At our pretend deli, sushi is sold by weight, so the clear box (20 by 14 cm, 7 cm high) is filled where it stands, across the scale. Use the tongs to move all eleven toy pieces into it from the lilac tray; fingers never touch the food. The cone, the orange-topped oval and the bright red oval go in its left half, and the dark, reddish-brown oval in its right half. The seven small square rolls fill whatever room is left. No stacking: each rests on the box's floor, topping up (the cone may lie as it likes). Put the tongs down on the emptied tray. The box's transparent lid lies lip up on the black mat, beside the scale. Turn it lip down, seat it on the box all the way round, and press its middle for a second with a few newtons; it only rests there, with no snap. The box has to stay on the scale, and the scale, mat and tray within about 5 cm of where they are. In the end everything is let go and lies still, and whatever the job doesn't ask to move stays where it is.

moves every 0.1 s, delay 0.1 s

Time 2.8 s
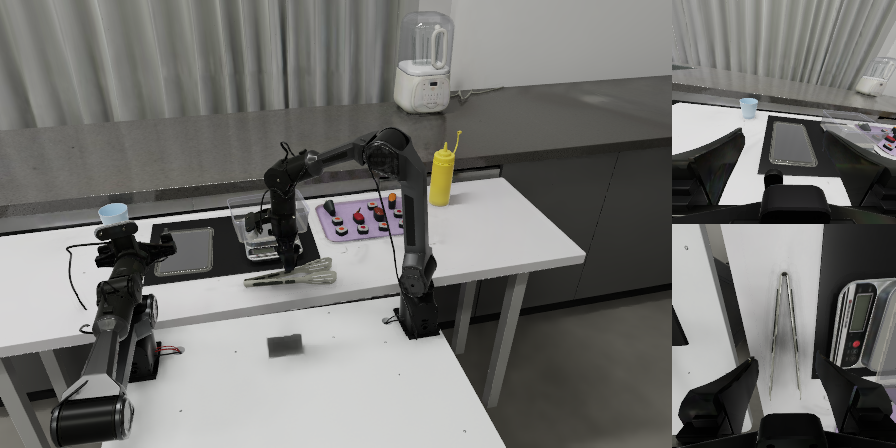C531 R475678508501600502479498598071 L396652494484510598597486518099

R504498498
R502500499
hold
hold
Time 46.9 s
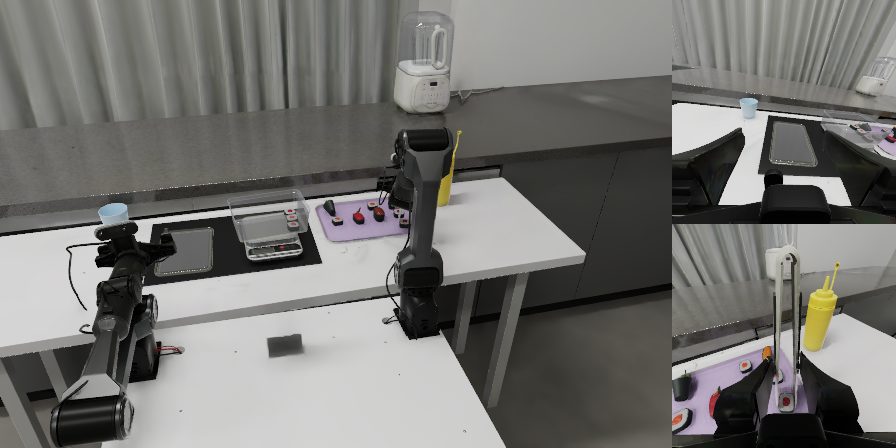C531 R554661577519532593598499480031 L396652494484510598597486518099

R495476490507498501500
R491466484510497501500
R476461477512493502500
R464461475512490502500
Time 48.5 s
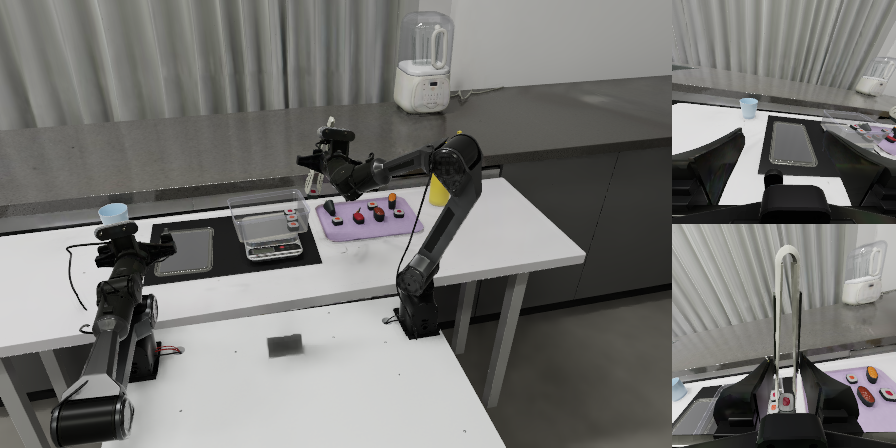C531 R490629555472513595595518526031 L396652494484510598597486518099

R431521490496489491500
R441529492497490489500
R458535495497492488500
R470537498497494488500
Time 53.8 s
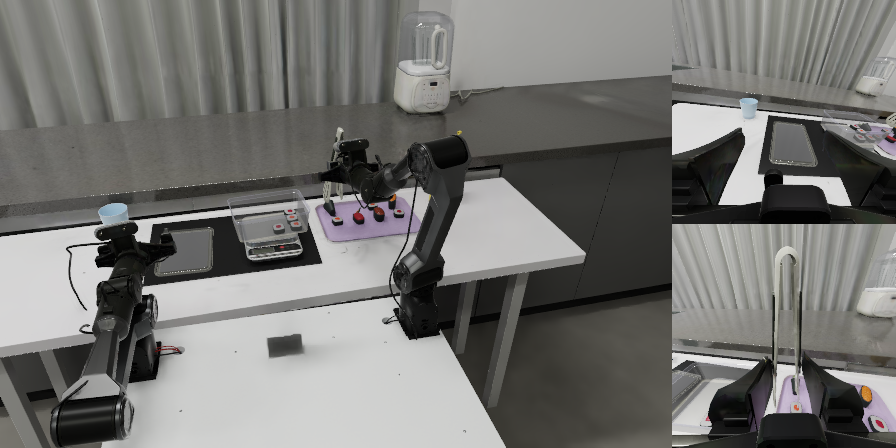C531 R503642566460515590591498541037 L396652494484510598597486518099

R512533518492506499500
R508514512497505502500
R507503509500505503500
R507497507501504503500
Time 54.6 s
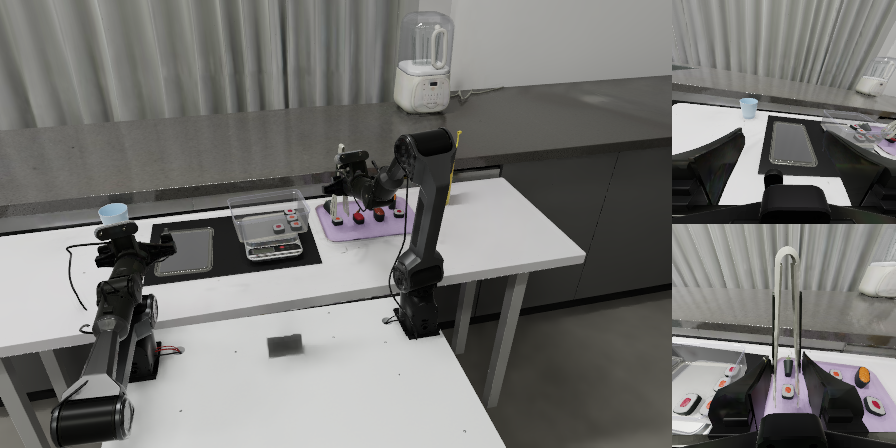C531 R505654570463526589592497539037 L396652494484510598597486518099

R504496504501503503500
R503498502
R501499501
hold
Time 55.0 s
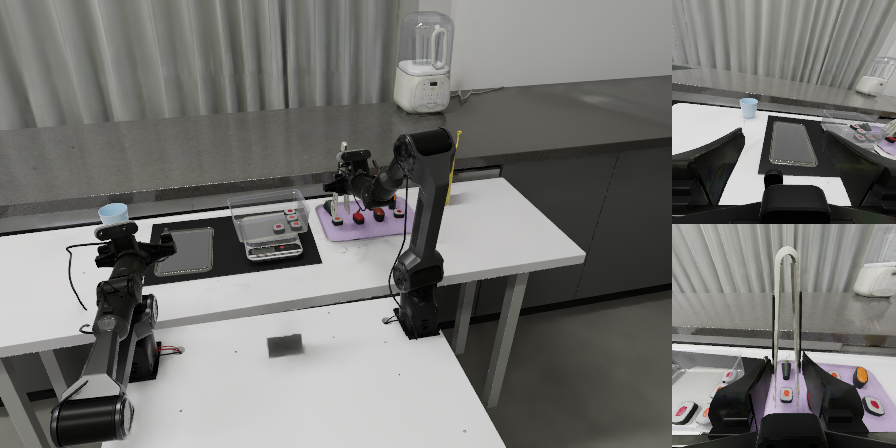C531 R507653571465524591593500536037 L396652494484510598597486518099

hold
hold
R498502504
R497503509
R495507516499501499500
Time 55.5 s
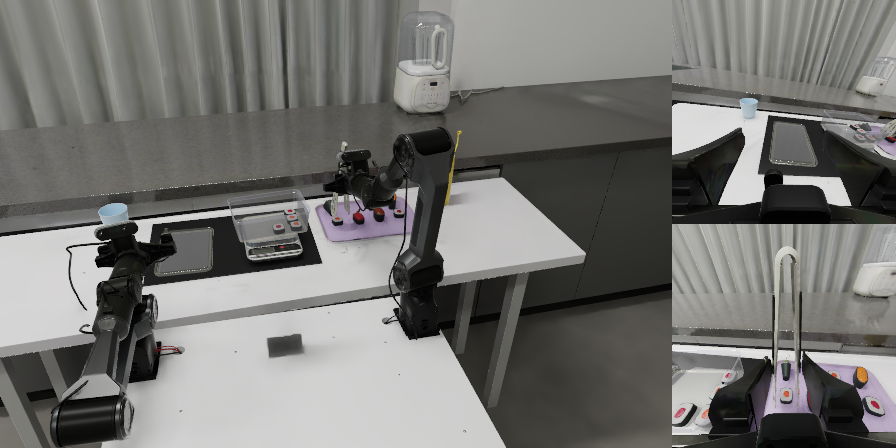C531 R506654572465524591593500536037 L396652494484510598597486518099

R493509521498501499500
R494515518497500498500
R495520513496500497500
R497517507496500497500
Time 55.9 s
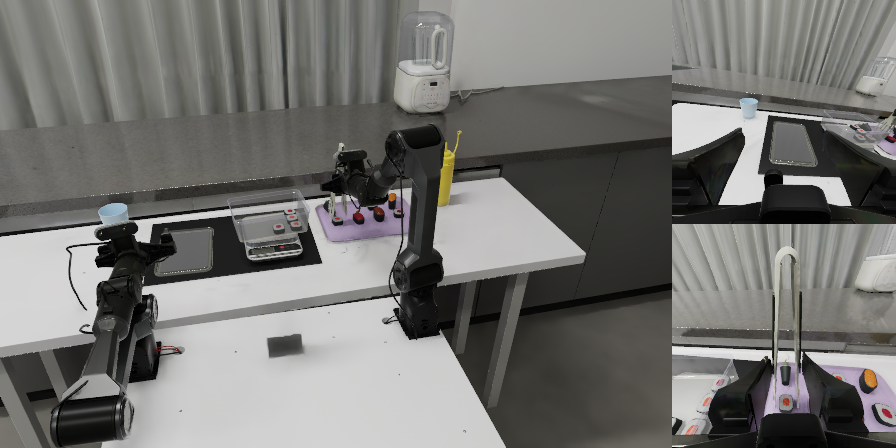C531 R505658578467527590594501535037 L396652494484510598597486518099

R497512504498499497500
R498504501
hold
R499497500
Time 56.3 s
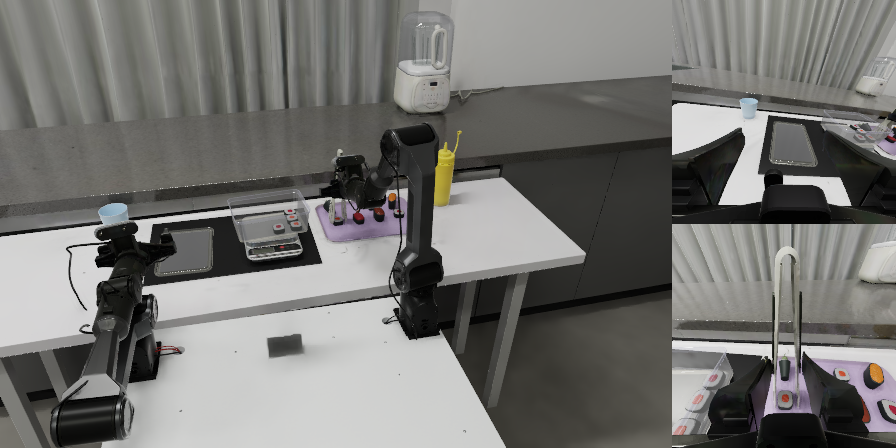C531 R504663579467531589594500534037 L396652494484510598597486518099

R499497500
R499497500
R499497499
R499497499500500499489
R499497499500500500489
R499498499500500500494
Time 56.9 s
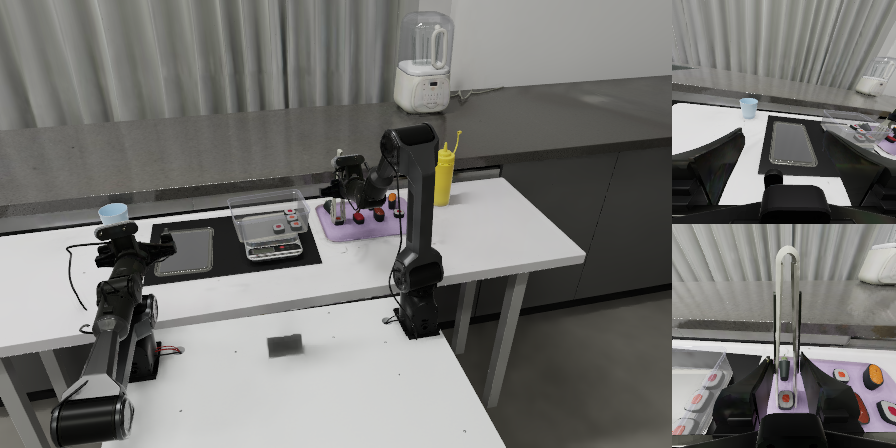C531 R504663580467531589594499535032 L396652494484510598597486518099

hold
hold
hold
R501494498501500501506
R501488497502500502500
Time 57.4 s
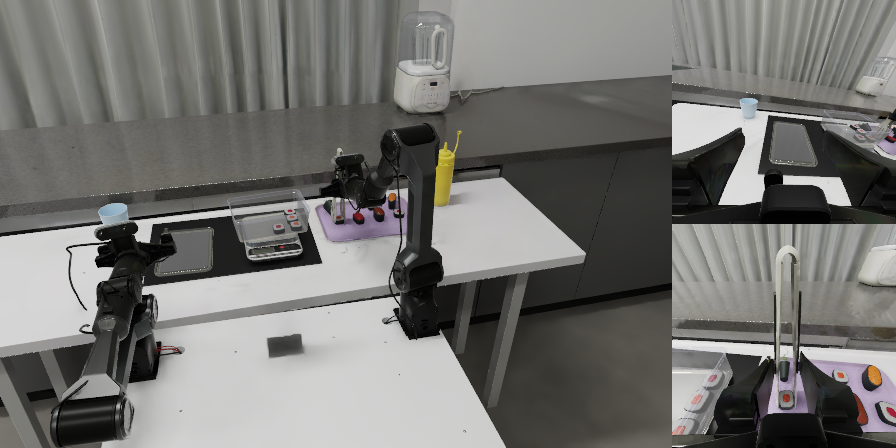C531 R504662580467530589594499535031 L396652494484510598597486518099

R501472492506499503500
R500460486509498504500
R494450480512497506500
R487446477513497506500
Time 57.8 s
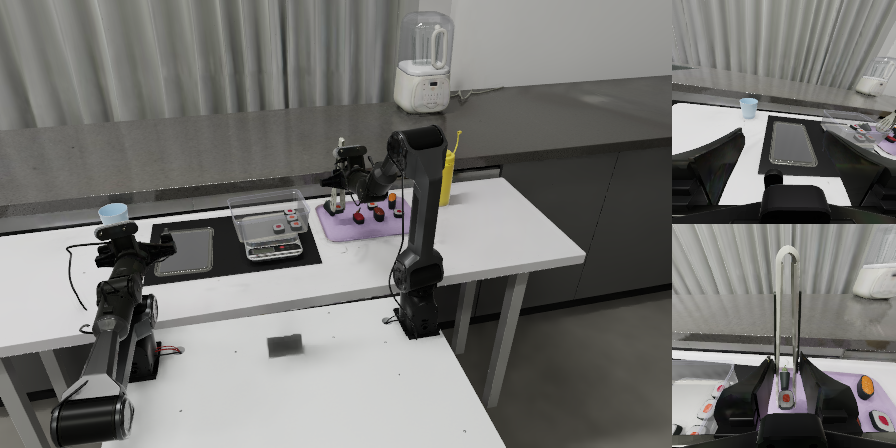C531 R505653578466523591594499535031 L396652494484510598597486518099

R474448475511497507500
R466450475510498507500
R454458479505500507500
R446464482501502506500
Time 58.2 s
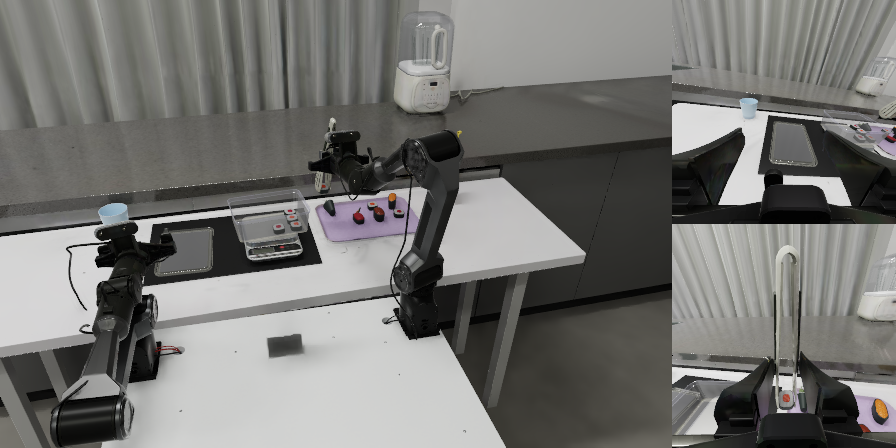C531 R495633570461507592592503539031 L396652494484510598597486518099

R440476487496503505500
R437488492491504503500
R435509496489502498500
R435523497488500494500
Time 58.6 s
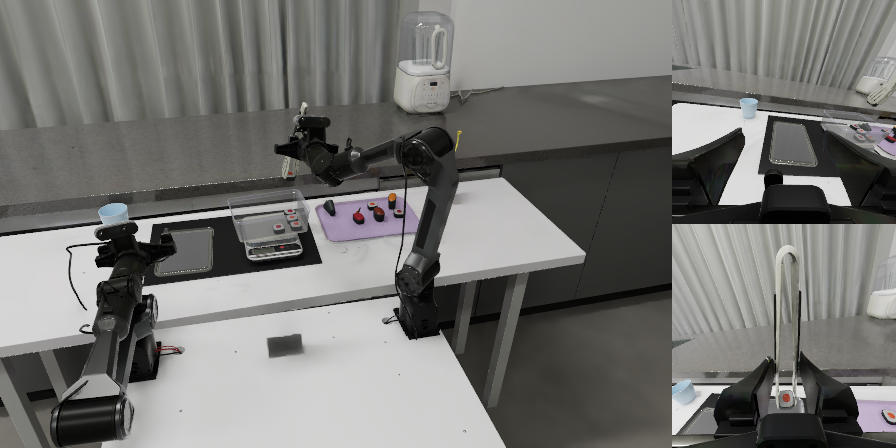C531 R475623565464507593593514535031 L396652494484510598597486518099

R444538499491497490500
R453546500493496488500
R466546502496495487500
R475542503498495488500
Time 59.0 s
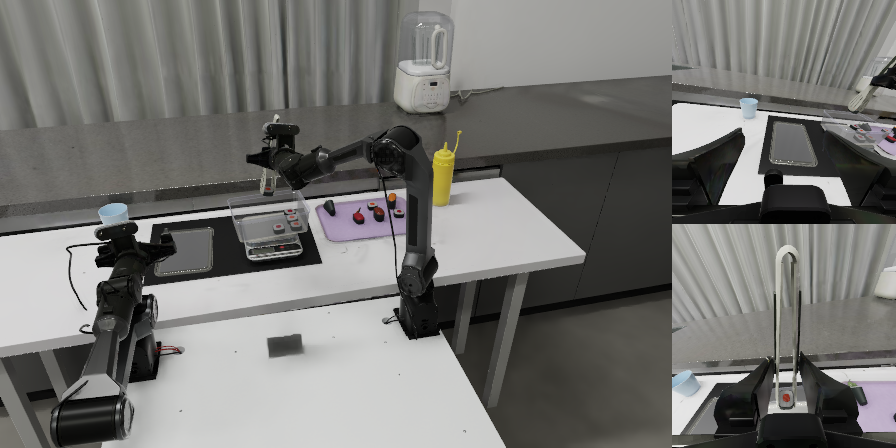C531 R460634565467521592594512531031 L396652494484510598597486518099

R482529502499495491500
R485519501500495493500
R488507500502494495500
R489502499502494496500
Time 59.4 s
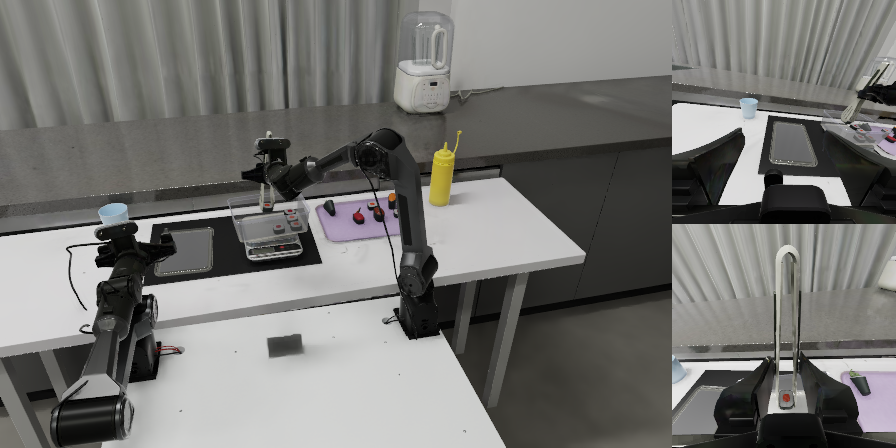C531 R457645566469527591595506530031 L396652494484510598597486518099

R490499498502494497500
R490498497503494497500
R490499497502494497500
R490499497502494497500
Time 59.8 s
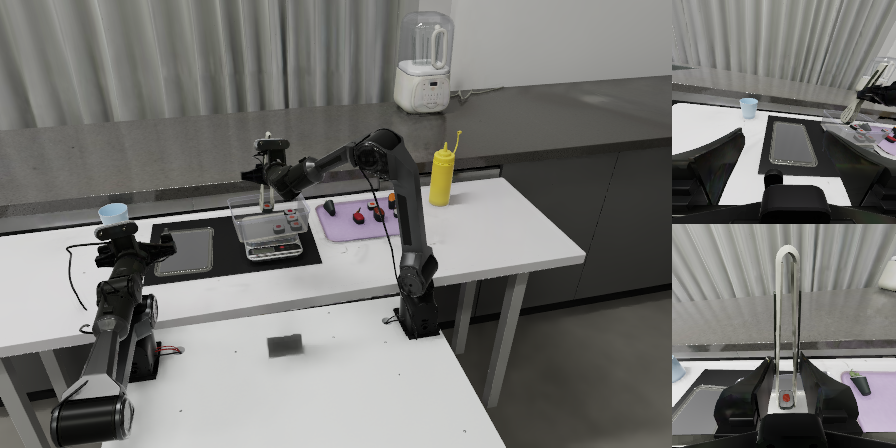C531 R456645567469527591595505530031 L396652494484510598597486518099

R491499497502495497500
R493500498502496498500
R496500499501497499500
hold
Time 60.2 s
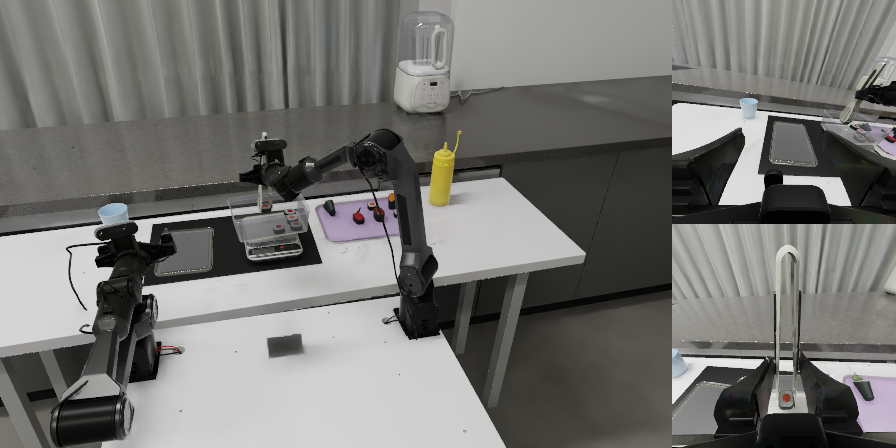C531 R454645566466526590594502534031 L396652494484510598597486518099

hold
hold
hold
hold
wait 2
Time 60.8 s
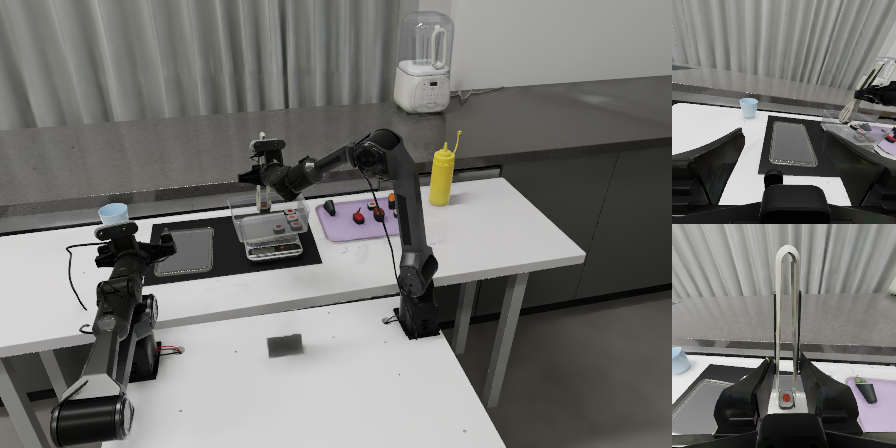C531 R454645566465526590593502536031 L396652494484510598597486518099

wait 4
R500504503500501499500
R500509505499502498500
R498517506498502497500
R496523507498501496500
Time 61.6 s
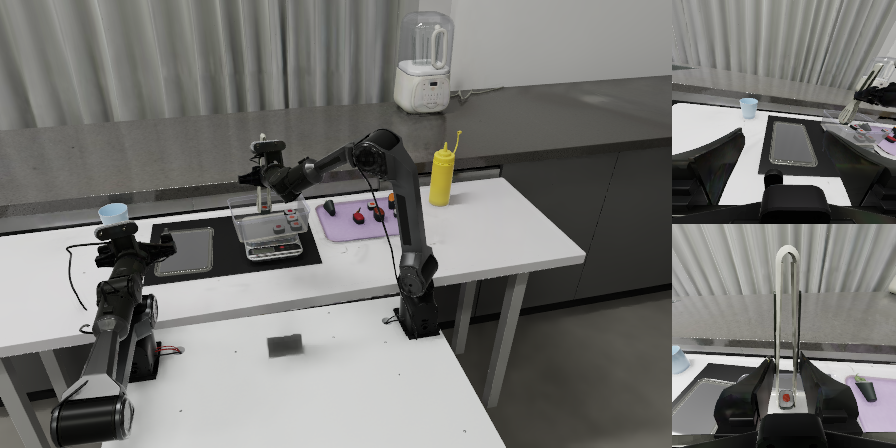C531 R454647566465528590593502536031 L396652494484510598597486518099

R496517505499501497500
R498509504
R498500502500501500514
R499499502501501500505
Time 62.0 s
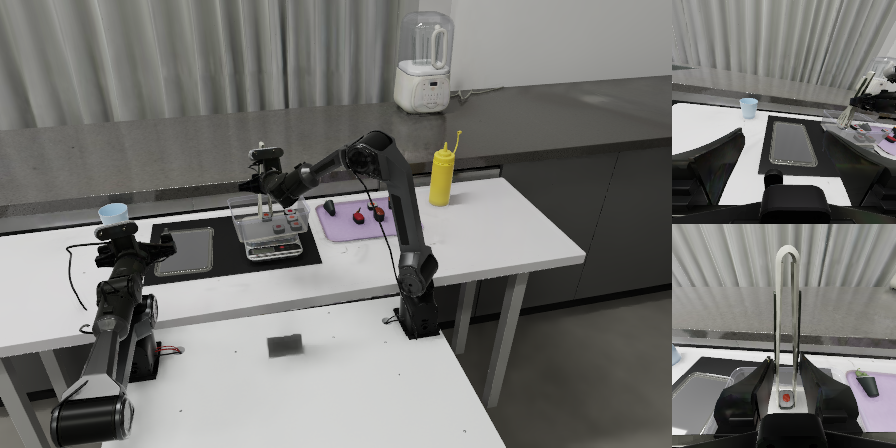C531 R453652567467531589594499535033 L396652494484510598597486518099

R499499502
R499499502
R499498502
R500498501
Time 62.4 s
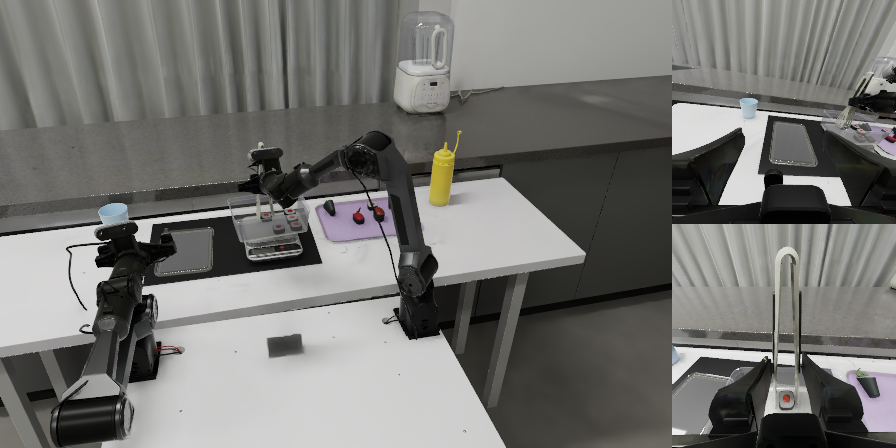C531 R453653567467530589594499535037 L396652494484510598597486518099

hold
R502494499500500501500
R503489498501500502500
R507475496502500505500
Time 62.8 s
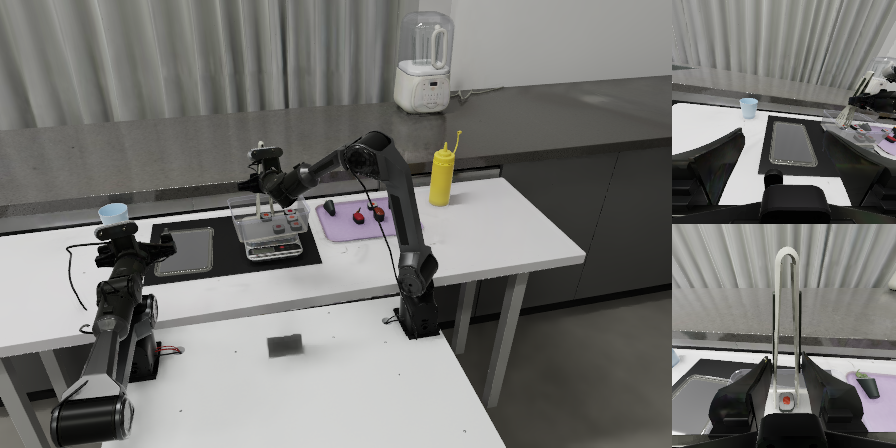C531 R453652568467530590594499534037 L396652494484510598597486518099

R511462495504500507500
R523456495505500508500
R533458496505501507500
R549468498507502505500
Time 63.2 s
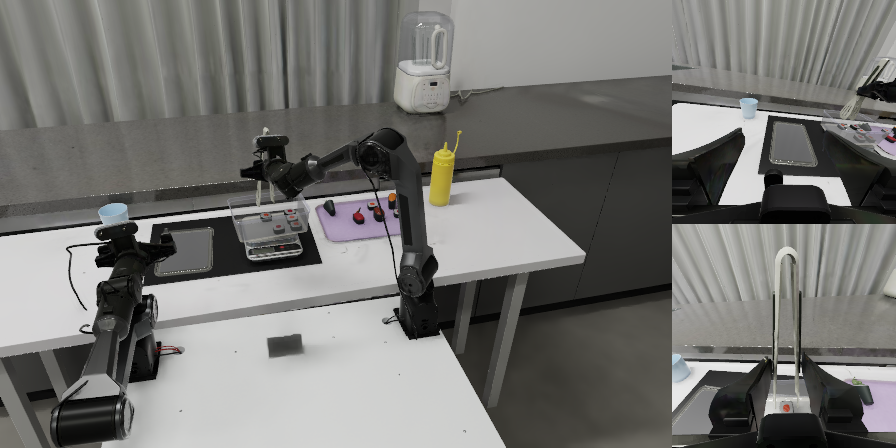C531 R455642567466524591594504534037 L396652494484510598597486518099

R559477500508502503500
R565489501509501500500
R566496502509501499500
R566503503508501498500
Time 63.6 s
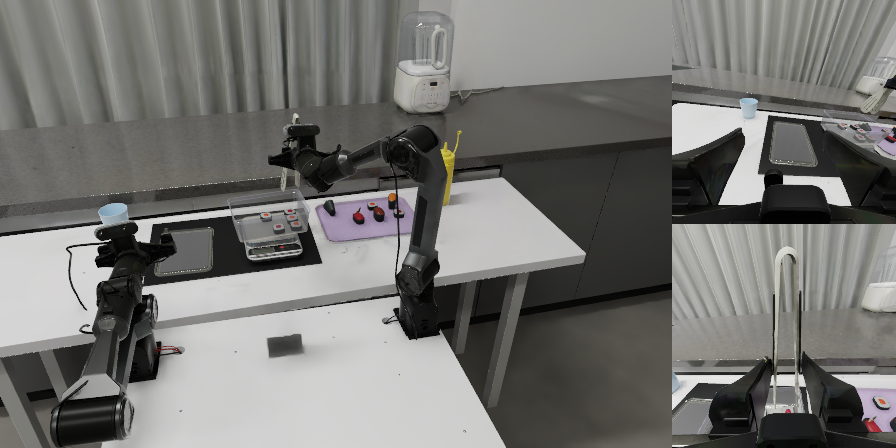C531 R477631567468513594595505531037 L396652494484510598597486518099

R565508504507501497500
R566512506505502497500
R566514507503503497500
R567516510501505497500
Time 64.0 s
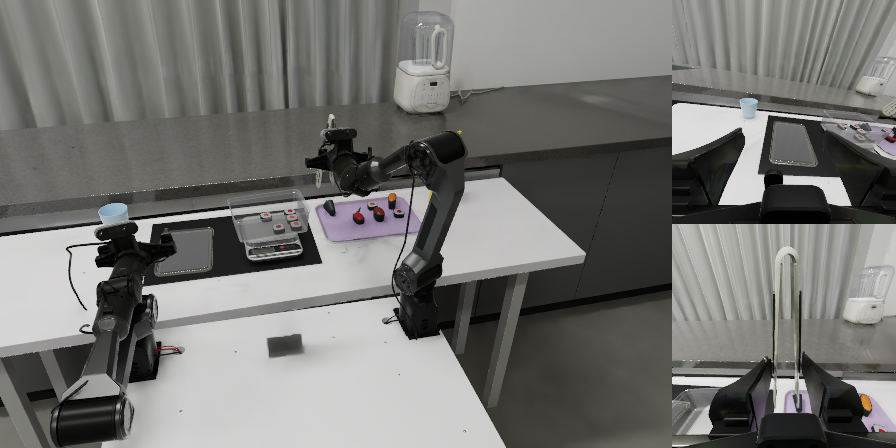C531 R500632569471506595596499529037 L396652494484510598597486518099

R567517512499507498500
R567520515497509499500
R567522517495511500500
R567525519494512502500
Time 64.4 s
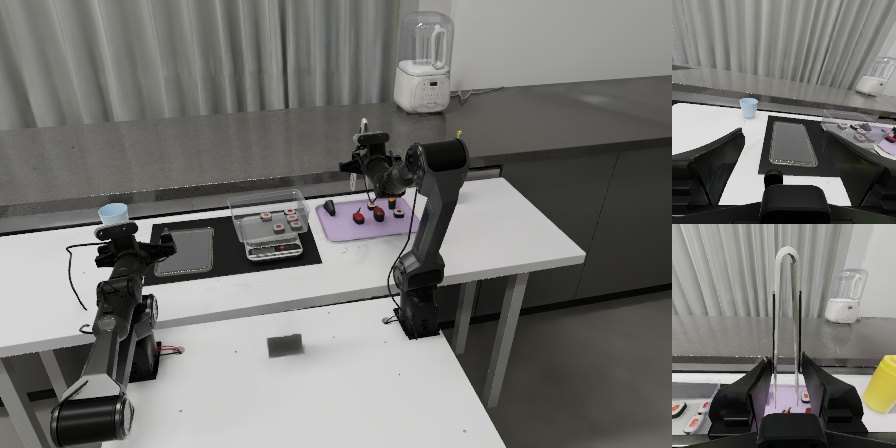C531 R520635572477507597597495524037 L396652494484510598597486518099

R566530521492514503500
R560537522490514504500
R555537523490514504500
R541531520493511505500
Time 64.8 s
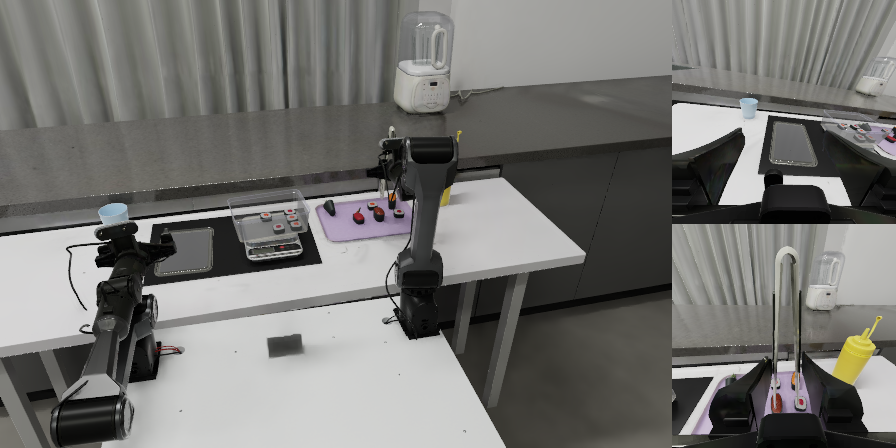C531 R542645578490517598599493511037 L396652494484510598597486518099

R530525515495509505500
R518515510497507505500
R512505506500505505500
R510501505501505505500
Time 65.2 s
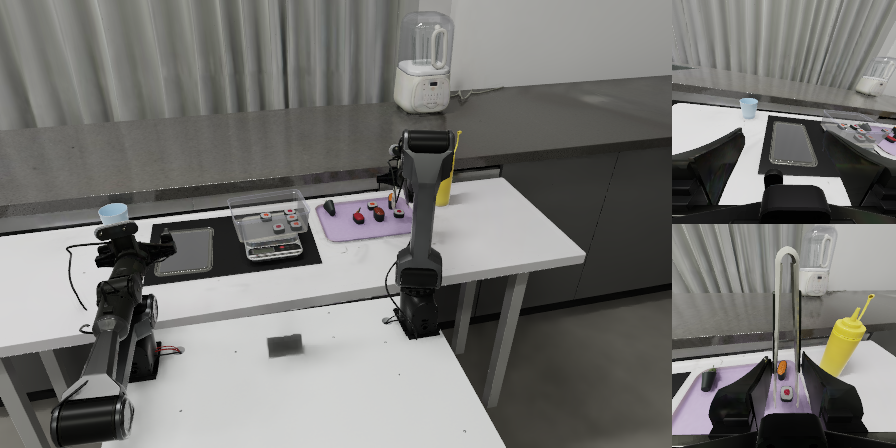C531 R549653581495524597600494506037 L396652494484510598597486518099

R509501504501505505500
R508501504501505505500
R508502503501504505500
R507501502501504504500
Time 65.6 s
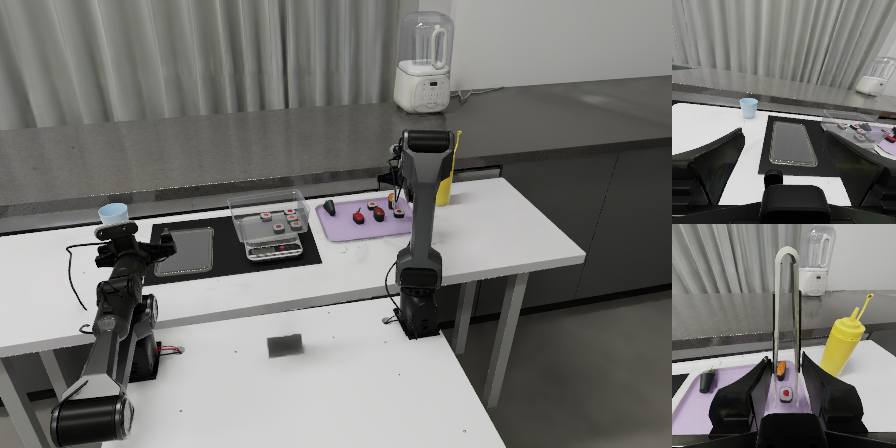C531 R549653581496524597600495505037 L396652494484510598597486518099

R505498502502503503500
R503497501502502502500
R501498501
hold
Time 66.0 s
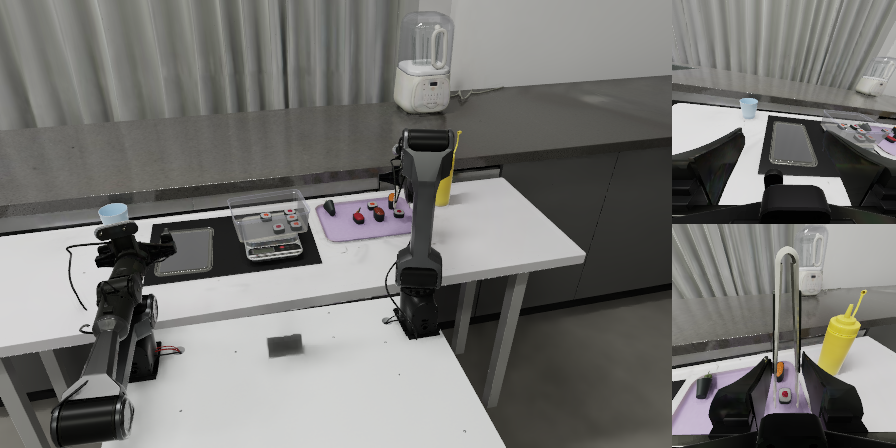C531 R551653582499523597600498502037 L396652494484510598597486518099

hold
hold
R499502504
R499503509
R498507517499499500500
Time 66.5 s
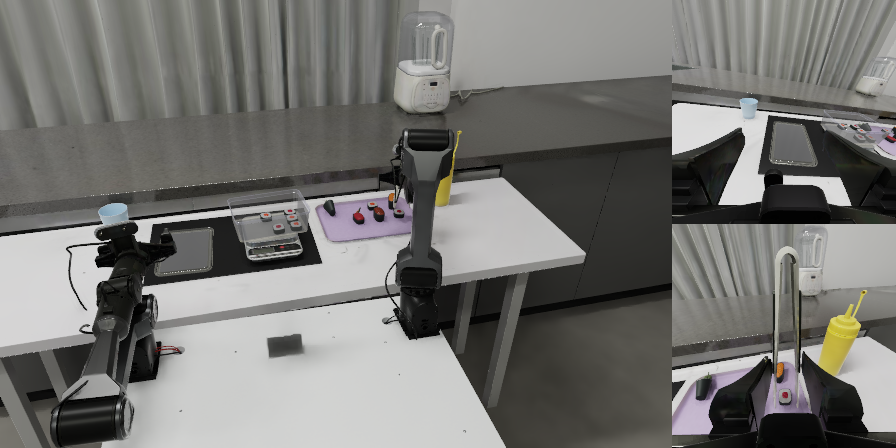C531 R551654583499523597600498502037 L396652494484510598597486518099

R496510521498498500500
R496516519496498500500
R496521514495498500500
R496518507495498500500
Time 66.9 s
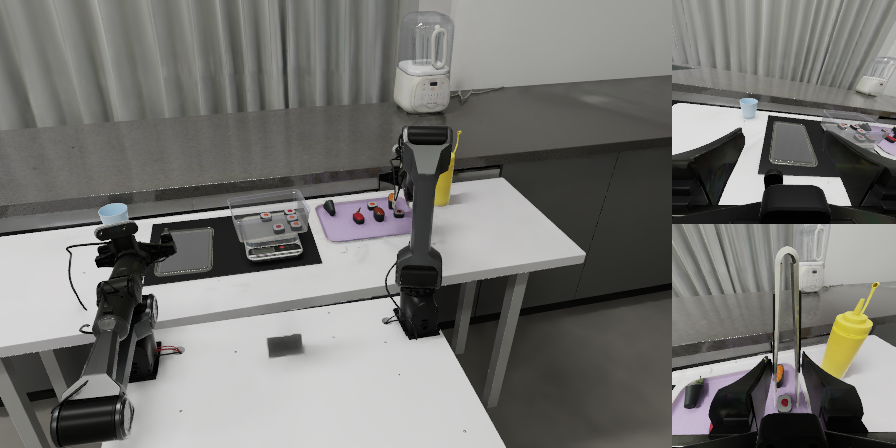C531 R551658589499526597600499502037 L396652494484510598597486518099

R496513503497498500500
R496504501
R496500501
R496497500
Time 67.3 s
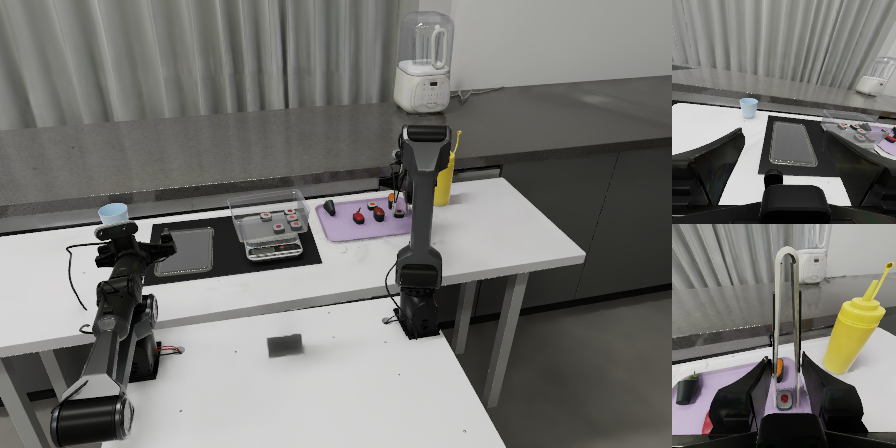C531 R552663590498530595600500502037 L396652494484510598597486518099

R496497500
R496497500
R496497500
R497497500500499500490
R497497500500499500490
R498498500500500500494
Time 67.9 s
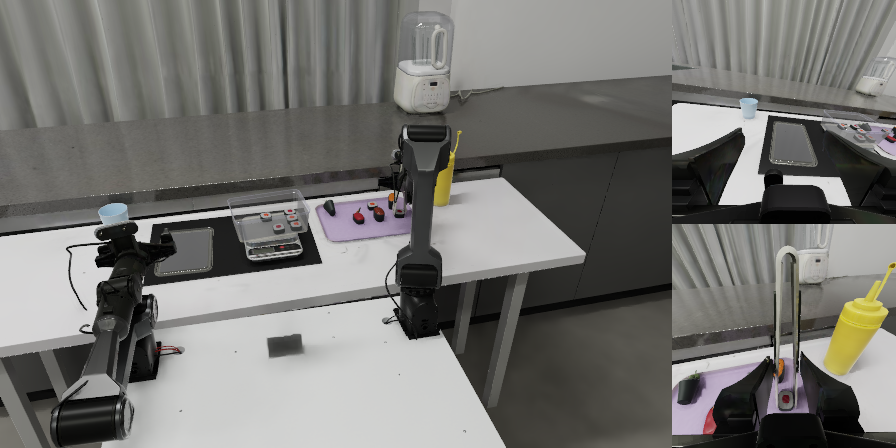C531 R551663590497530596600500503032 L396652494484510598597486518099

R499498499500500500495
R500498499500500499495
R501499499500500499495
R501495497501500499505
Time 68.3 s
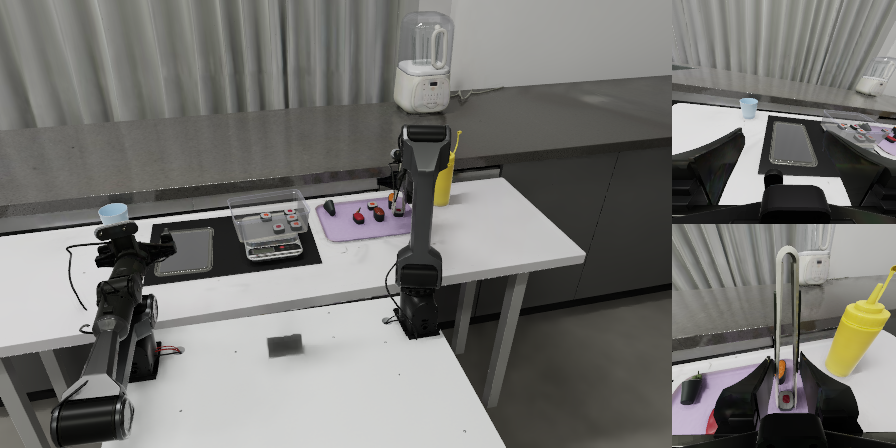C531 R550662590497529596600500504031 L396652494484510598597486518099

R500489496502500499500
R493474489506499499500
R487464483509498499500
R471460475510495499500
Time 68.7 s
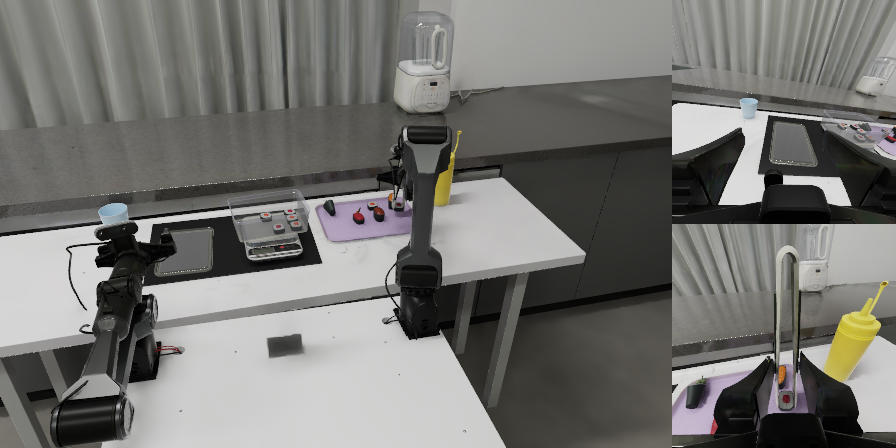C531 R550657590497526597600499504031 L396652494484510598597486518099

R459460471510492500500
R448466469509491501500
R442473469507490502500
R439481470504490502500
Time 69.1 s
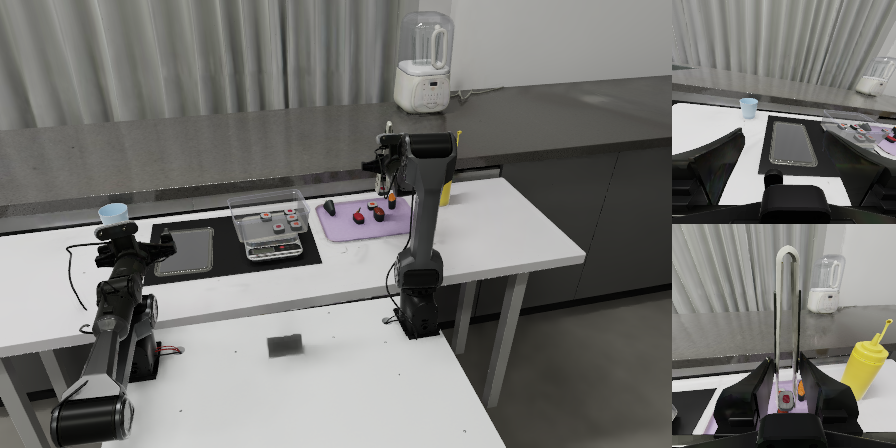C531 R534640580486511598599498514031 L396652494484510598597486518099

R439486472502490502500
R438491474500490503500
R436494476498490503500
R434495478496490502500
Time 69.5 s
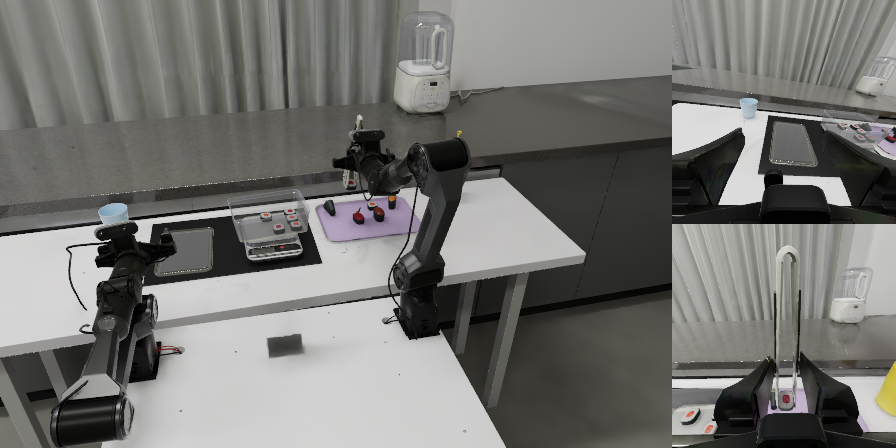C531 R512633570473505596596501527031 L396652494484510598597486518099

R431494480496489501500
R428496482495489501500
R424501483494489500500
R423509484493488497500
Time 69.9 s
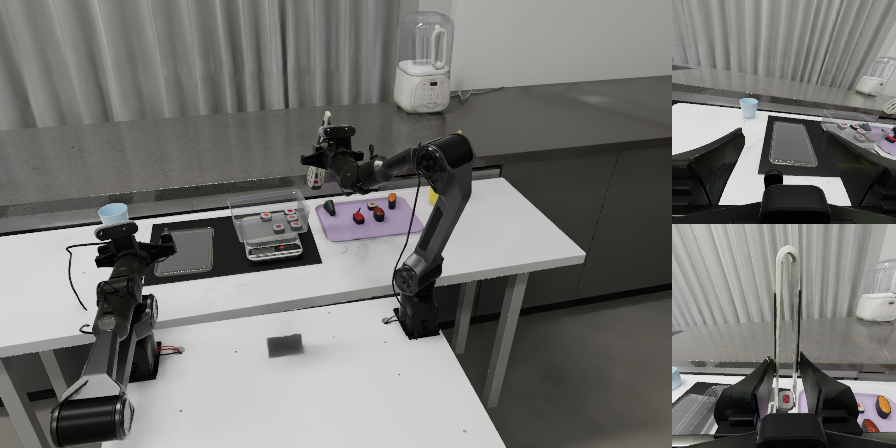C531 R490628563461506592592508538031 L396652494484510598597486518099

R423514484494488495500
R434523488495489493500
R443532491495490491500
R460539496496493489500
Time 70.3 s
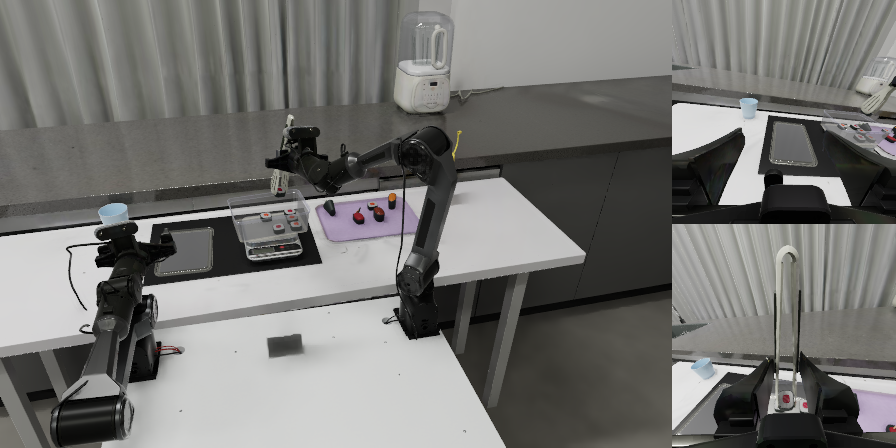C531 R467631558452513587588510547031 L396652494484510598597486518099

R472542499496495489500
R482535500498496490500
R487526500499496492500
R491514500500496494500
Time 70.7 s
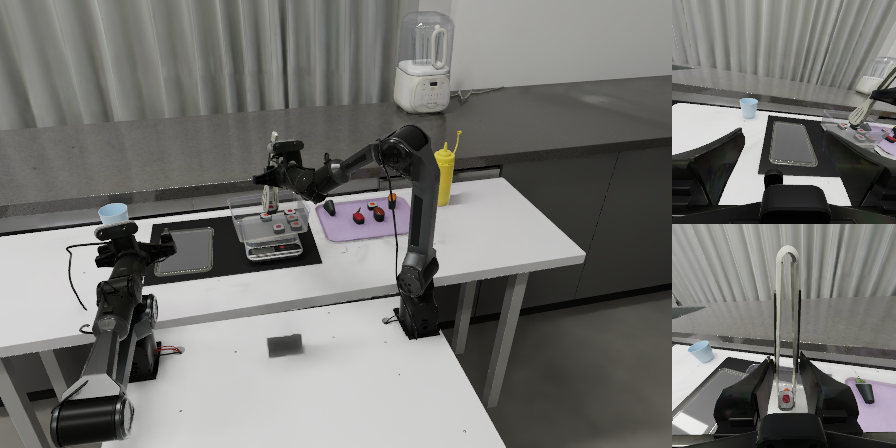C531 R461643558451522584587506549031 L396652494484510598597486518099

R493507499501496496500
R493504498502496496500
R493504497502496496500
R493504497502496496500
R493504498502496496500
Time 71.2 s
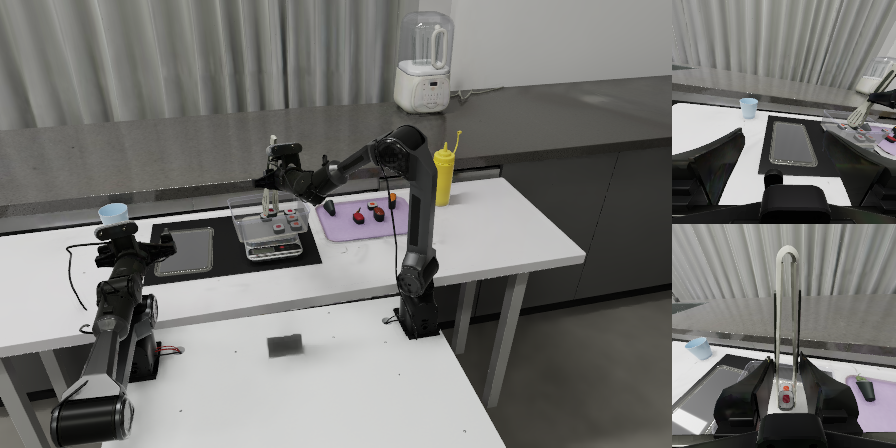C531 R460644559451523584587505549031 L396652494484510598597486518099

R494503498501497497500
R495502498501497498500
R497501499
hold
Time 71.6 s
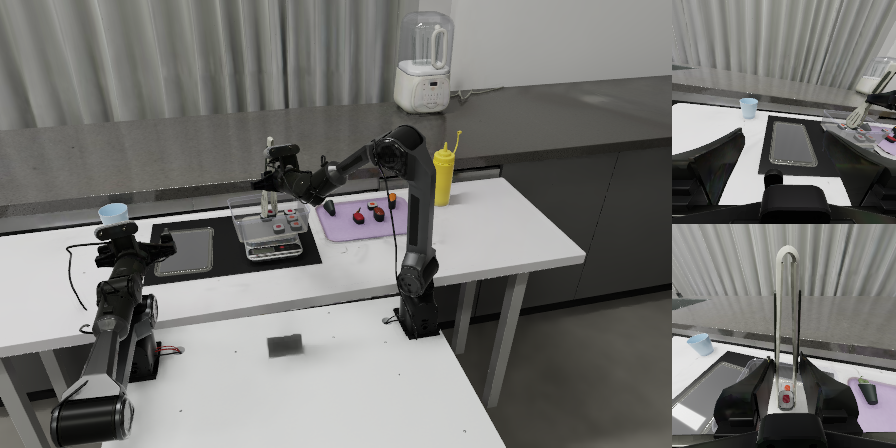C531 R459645558449524583586502552031 L396652494484510598597486518099

hold
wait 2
R501506501499501499500
R501511501498501498500
R499520502497501496500
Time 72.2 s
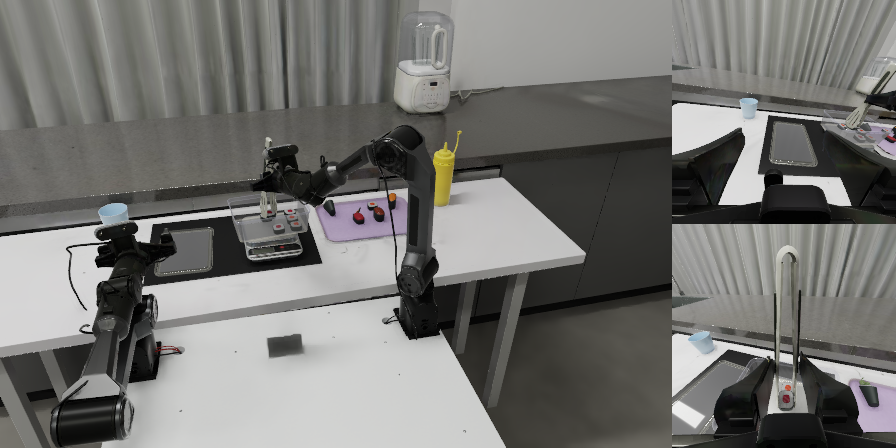C531 R458646558449524582585501553031 L396652494484510598597486518099

R497525503496501495500
R498520502497501496500
R499510501
R501501501499501500514
